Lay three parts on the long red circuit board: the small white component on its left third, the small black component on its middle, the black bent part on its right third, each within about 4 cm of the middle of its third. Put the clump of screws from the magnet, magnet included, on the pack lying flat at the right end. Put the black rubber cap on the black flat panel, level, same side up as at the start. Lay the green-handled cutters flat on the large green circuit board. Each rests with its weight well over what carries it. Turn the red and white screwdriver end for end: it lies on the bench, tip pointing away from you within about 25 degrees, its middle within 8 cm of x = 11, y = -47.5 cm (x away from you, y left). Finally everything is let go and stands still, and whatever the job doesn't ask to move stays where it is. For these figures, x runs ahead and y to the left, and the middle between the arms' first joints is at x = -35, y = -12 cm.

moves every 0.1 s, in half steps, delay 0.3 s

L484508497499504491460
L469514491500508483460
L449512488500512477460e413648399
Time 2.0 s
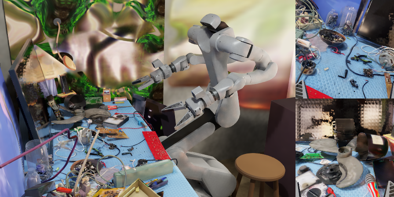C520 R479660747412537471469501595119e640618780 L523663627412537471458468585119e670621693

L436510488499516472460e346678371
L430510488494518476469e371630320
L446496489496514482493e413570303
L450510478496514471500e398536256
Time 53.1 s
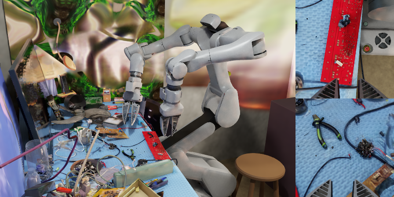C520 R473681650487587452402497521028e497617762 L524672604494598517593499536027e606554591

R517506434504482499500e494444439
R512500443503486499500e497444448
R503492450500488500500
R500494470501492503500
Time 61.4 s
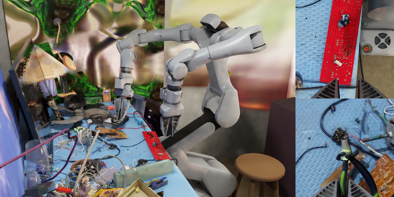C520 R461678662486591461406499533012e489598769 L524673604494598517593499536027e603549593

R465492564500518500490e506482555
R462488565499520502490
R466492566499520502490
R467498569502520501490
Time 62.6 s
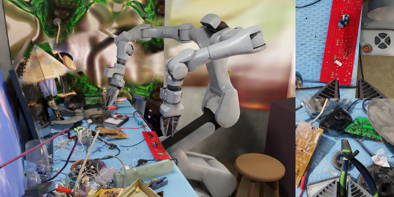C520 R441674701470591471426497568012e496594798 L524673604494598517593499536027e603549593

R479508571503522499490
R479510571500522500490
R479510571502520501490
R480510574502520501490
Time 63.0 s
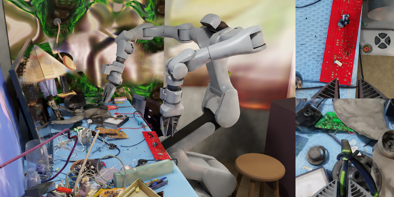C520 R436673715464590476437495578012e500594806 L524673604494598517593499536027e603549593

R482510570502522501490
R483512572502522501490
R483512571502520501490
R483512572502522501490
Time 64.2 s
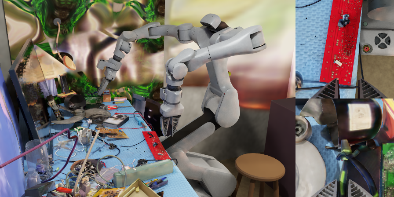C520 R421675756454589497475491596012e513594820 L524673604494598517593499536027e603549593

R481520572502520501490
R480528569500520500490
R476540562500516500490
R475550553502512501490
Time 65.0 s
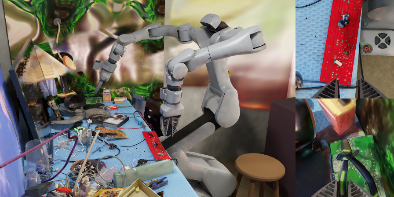C520 R411683781452587510499489599012e516596822 L524673604494598517593499536027e603549593

R497526508
R495528509e497496497
R495528509e497496497
R480500502
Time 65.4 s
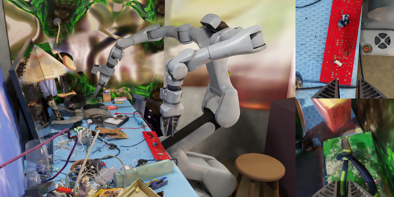C520 R409690784453588510500489599012e515598821 L524673604494598517593499536027e603549593

R490508503
R496514505
R498516506
R497516508
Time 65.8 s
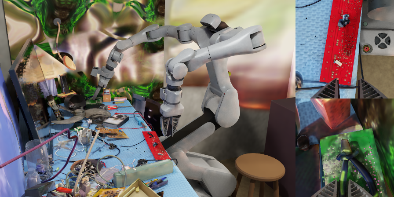C520 R407694785453588510500488599012e514598820 L524673604494598517593499536027e603549593

R497516508
R500514506
R503510503
R503508503
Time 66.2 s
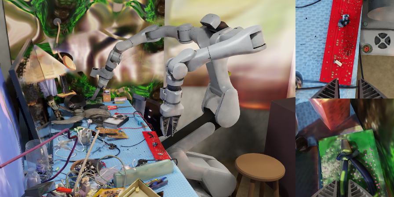C520 R406696785453588510500489599012e513598820 L524673604494598517593499536027e603549593

R503508503
R503508503
R503508503
R501504503
hold
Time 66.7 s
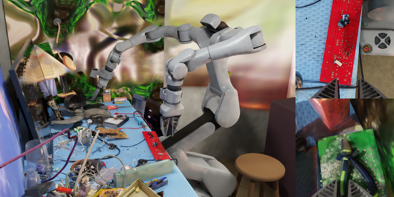C520 R406696785453588510500489599012e513599819 L524673604494598517593499536027e603549593

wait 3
R500500500500500500516
R500500500500500500516
R500500500500500500514
hold
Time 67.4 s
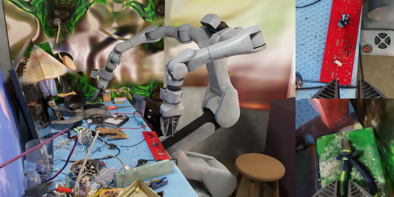C520 R406697786453588511500488599012e513599819 L524673604494598517593499536027e603549593

hold
hold
hold
R506470494
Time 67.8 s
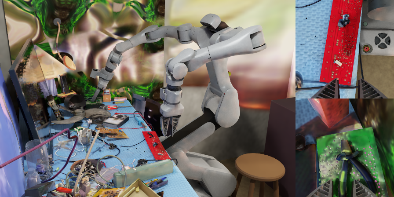C520 R406697786453588511500488599026e513598819 L524673604494598517593499536027e603549593

R513442488
R516428467498496499500
R518430455496492499500
R519446445497490497500
R521460440497488497500
R522476431495486496500
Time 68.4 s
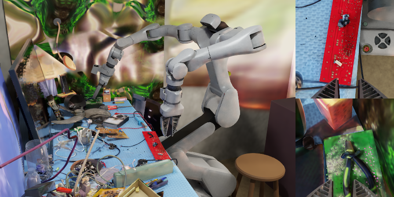C520 R410688782455589510499488599026e514596821 L524673604494598517593499536027e603549593

R523484430496484494500
R523488430496484494500
R523486430496484494500
R523488430498484495500
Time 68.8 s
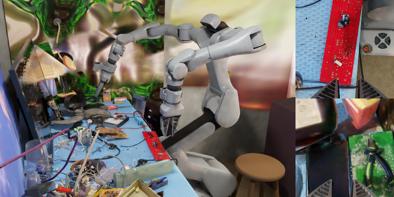C520 R415683770457590504490491599026e512594820 L524673604494598517593499536027e603549593

R522488427498486495500
R522488427498486495500
R521488429497484497500
R521490429497484497500
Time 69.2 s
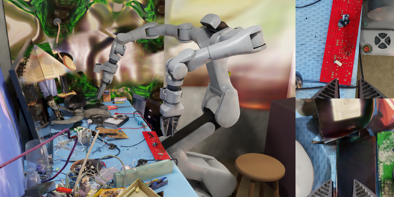C520 R421683757462592498479493598026e509594816 L524673604494598517593499536027e603549593

R522490425498484495500
R520490425498484495500e473482469
R517490428498486495500e473480467
R512484426497486497500
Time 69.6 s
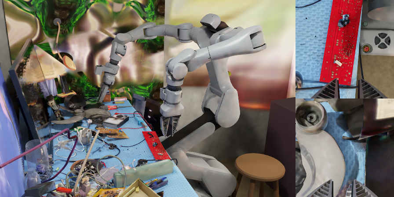C520 R426682744466594493469496595026e505593812 L524673604494598517593499536027e603549593

R515492427499484497500
R521498429499484496500
R521498429499486496500
R519498428501486496500
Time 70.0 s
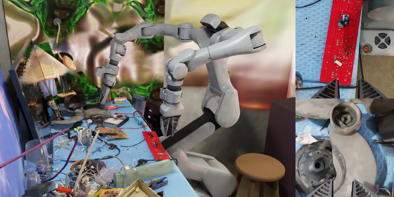C520 R429681730469595489460498591026e499591805 L524673604494598517593499536027e603549593

R519498428501484496500e474476448
R517498428501484496500e476474447
R509486422499486497500
R508494454501492498500
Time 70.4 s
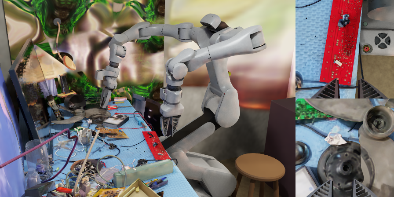C520 R433683717474596487451499587026e494591796 L524673604494598517593499536027e603549593

R510498461501492498500
R511500457501490498500
R512500455501490498500e489484464
R508498473e493480478
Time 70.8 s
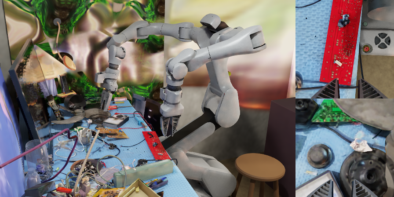C520 R435683705477596485444499583026e491588787 L524673604494598517593499536027e603549593

R499488474499496502500
R501492473500496500500
R504496476
R507498481500496500500
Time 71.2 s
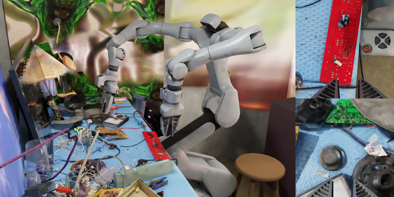C520 R437683699479597485440499580026e489586781 L524673604494598517593499536027e603549593

R505498485
R505498487501496498500
R505498487
R503498486e497486490
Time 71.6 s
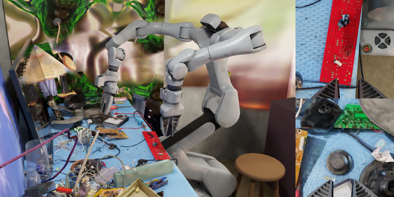C520 R437683695479597485438499579026e488585778 L524673604494598517593499536027e603549593

R505498487498496499500e499486491
R498490487
R498494495
R499496497
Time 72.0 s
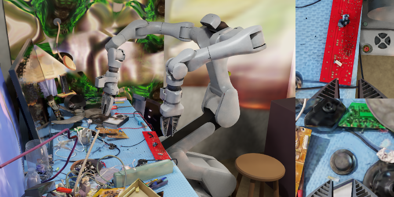C520 R439684693480597485437499577026e488585775 L524673604494598517593499536027e603549593

R498496499
R498496499
R498496499
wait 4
R487512493500500500534
R476526489500500500534
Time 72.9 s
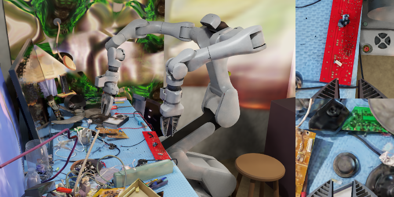C520 R438683691480597484436500577026e488584775 L524673604494598517593499536027e603549593

R481544487501500498517
R489548488
R493546489
R498540493
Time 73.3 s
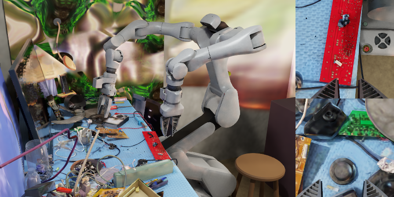C520 R434686690479597484436499577058e488585772 L524673604494598517593499536027e603549593

R501534496
R501528496
R499522497
R501520498
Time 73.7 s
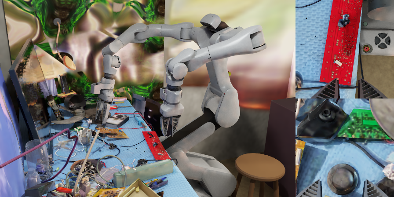C520 R432693688480597484436500577058e488590767 L524673604494598517593499536027e603549593

R501518498
R501516498
R500516500
R500516500
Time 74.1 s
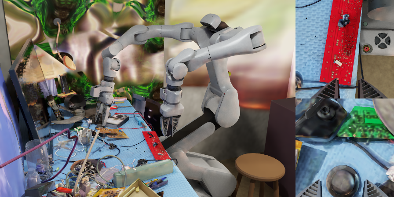C520 R432697688480597484436500577058e488592766 L524673604494598517593499536027e603549593

R501514498
R503510499
R502506501
R502506501
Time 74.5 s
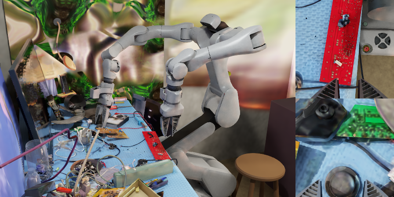C520 R431699688480597484436500577058e488593765 L524673604494598517593499536027e603549593

R504506501
R504506501
R502504501
hold
hold
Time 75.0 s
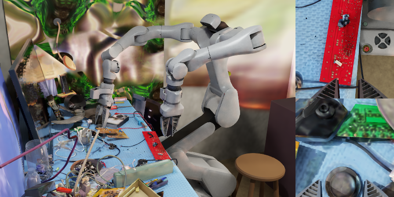C520 R431699687480597484436500577058e489593764 L524673604494598517593499536027e603549593

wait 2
R500500500500500500460
R500500500500500500460
R500500500500500500461
R500500500500500500467
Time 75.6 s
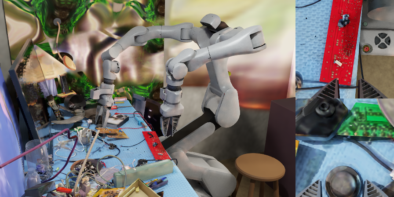C520 R431700687481597484436500577049e489593765 L524673604494598517593499536027e603549593

R500500500500500500467
R500500500500500500467
R500478500
R500454500
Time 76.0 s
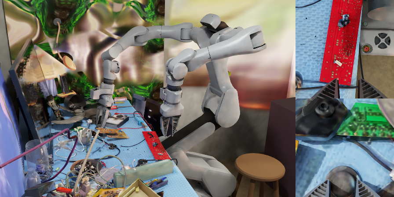C520 R431700688480597484436500577034e489593765 L524673604494598517593499536027e603549593

R499428497
R498414495
R496442494
R496474494
R501490496
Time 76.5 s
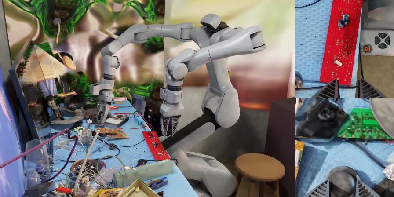C520 R432691688481597485436500577034e488589765 L524673604494598517593499536027e603549593

R501492496
R499492496
R499494496
R501496498
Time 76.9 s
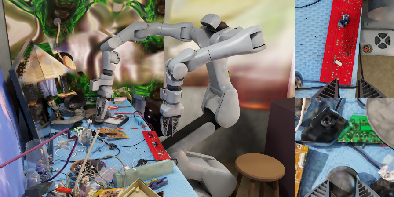C520 R431687688480597484436499577034e488586766 L524673604494598517593499536027e603549593

hold
hold
hold
hold
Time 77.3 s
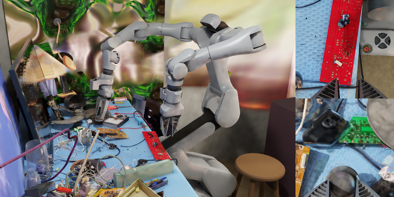C520 R431686688480597484436500577034e488586766 L524673604494598517593499536027e603549593

R500498519500504500490
R499496540500506500490
R494494559500508500490
R494494570500510500490
R492496576502510501490
R491496578502510501490
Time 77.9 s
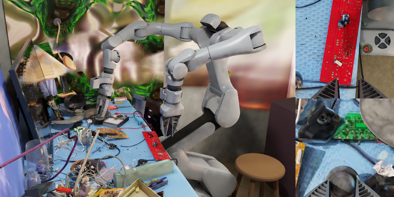C520 R432685692480597484438500578034e488585771 L524673604494598517593499536027e603549593

R490498577500510500490e513508560
R490498577500510500490e516510557
R491504578502510501490
R488504574502510501490
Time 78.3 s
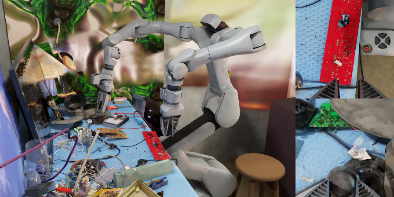C520 R430683706479597486443500582034e489584783 L524673604494598517593499536027e603549593

R482502574500510500490
R481504576500508500490
R481506576501508498490
R480508574503508499490
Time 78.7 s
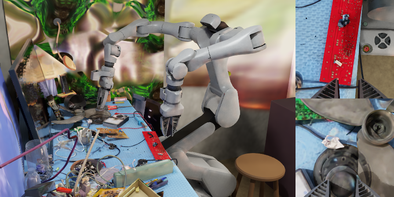C520 R428683720478597487449500586034e493585793 L524673604494598517593499536027e603549593

R478508575502510501490
R478508573500510500490
R477508577501508498490e512514519
R478508575503508499490e510514514
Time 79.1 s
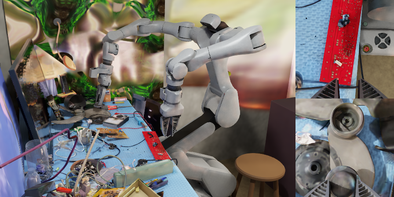C520 R424683734477597488454500589034e495586799 L524673604494598517593499536027e603549593

R482516574503510499490
R479512571501508498490
R479514571501508498490
R481518565501508498490
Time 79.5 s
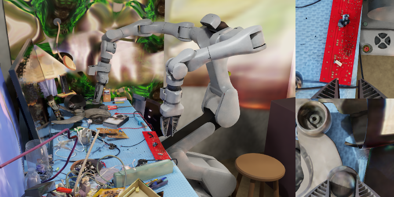C520 R418683748476597490459499591034e498587803 L524673604494598517593499536027e603549593

R490516541
R493522531500504500490
R494528530
R494528528501504498490
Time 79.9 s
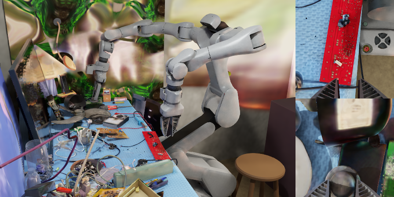C520 R414685760476597491464500593034e499588805 L524673604494598517593499536027e603549593

R498528518
R500530513
R502530511
R503526510
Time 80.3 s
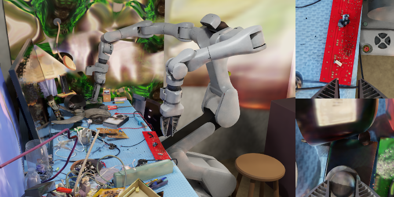C520 R412689765476597491466500594034e499590806 L524673604494598517593499536027e603549593

R503522510
R503520510
R503520510
R503520510
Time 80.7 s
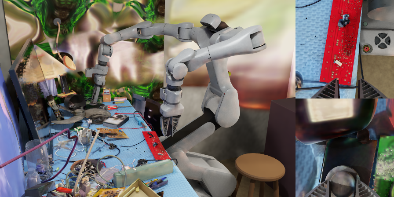C520 R412692765476597491466500594034e499591805 L524673604494598517593499536027e603549593

R503520510
R504516508
R504512506e501494504
R504508506e501492504
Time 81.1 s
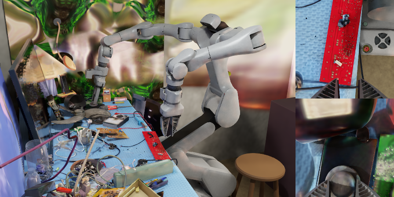C520 R411694766476597491466500594034e499592805 L524673604494598517593499536027e603549593

R496496499
hold
R503506503
R503504503
